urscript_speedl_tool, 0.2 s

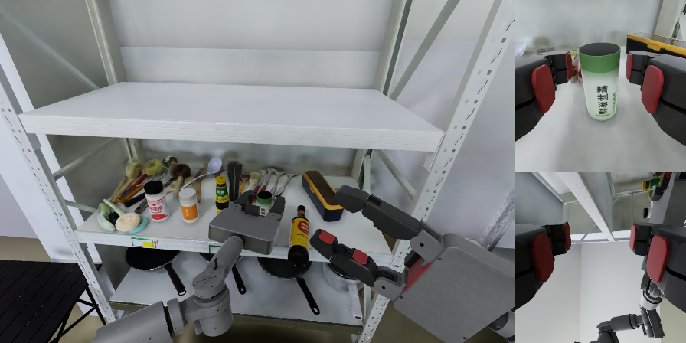R 155 334 389, -81 -22 54, -26 97 1, 106. L 36 535 725, 29 23 93, 95 8 -31, 100. Base. Camera 623, 1 50 87, 100 -1 0

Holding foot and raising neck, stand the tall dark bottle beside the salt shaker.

speedl(in_tool([0.000, 0.000, 0.000, 0.00, 0.00, 0.00]), a=5) # right
rq_move(0) # right
speedl(in_tool([0.000, 0.000, 0.000, 0.00, 0.00, 0.00]), a=5) # left
rq_move(0) # left
set_base([0.000, 0.000, 0.00])
